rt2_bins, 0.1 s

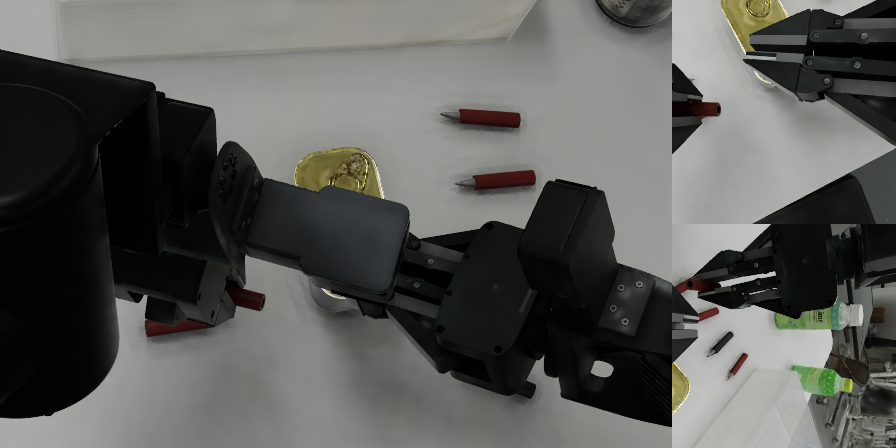R 421 16 108, 46 78 -43, 86 -51 0, 5. L 414 93 83, -2 -28 -96, -93 35 -8, 11. Camera 179 175 856, 33 -19 -93, -8 -98 17

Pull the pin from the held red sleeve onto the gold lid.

0 139 124 125 128 128 128 255 119 132 120 137 129 143 255
